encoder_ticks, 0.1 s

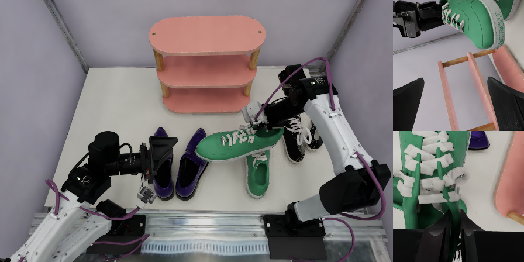R joints 11 85 87 -82 -38 -96, 267 -169 238, 4 64 -77, 93 26 27, 10. L joints -29 34 37 -26 47 116, 164 97 289, 19 -95 -24, 10 26 -96, 88. Camera -165 7 947, 51 2 -86, 1 -100 -2
2174,3010,3039,1113,1616,958,10,1720,2435,2472,1751,2587,3373,88

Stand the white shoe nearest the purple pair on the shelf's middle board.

2165,3009,3055,1110,1513,942,0,1720,2435,2472,1751,2587,3373,89
